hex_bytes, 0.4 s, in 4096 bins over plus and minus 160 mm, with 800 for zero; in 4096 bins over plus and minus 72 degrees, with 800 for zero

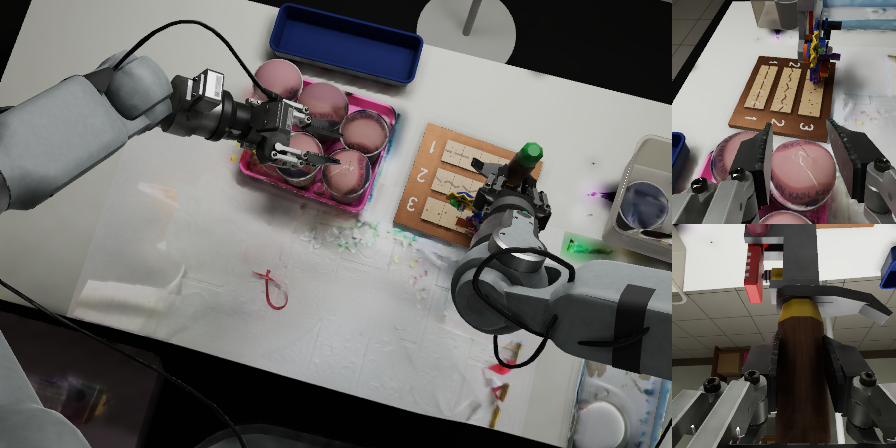R 239 1055 312, 23 71 66, -94 -2 35, 28. L -1 1115 366, 84 54 -7, -9 1 -100, 35. Camera 1317, 0 97 22, 100 0 0

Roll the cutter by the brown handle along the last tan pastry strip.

7FB7767F8800800800FFF800800800800800800A43
